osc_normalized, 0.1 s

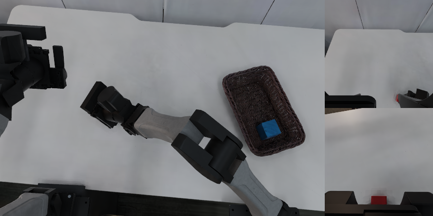R 304 202 15, 30 72 -63, 92 -39 -1, 25. L 331 301 252, 72 0 -70, -1 -100 -1, 74. Camera 21 1 877, 35 0 -94, 5 -100 2

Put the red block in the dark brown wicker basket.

[-0.008, -0.093, 0.118, -0.003, 0.003, -0.050, 1.00, 0.000, 0.000, 0.000, 0.000, 0.000, 0.000, -1.00]
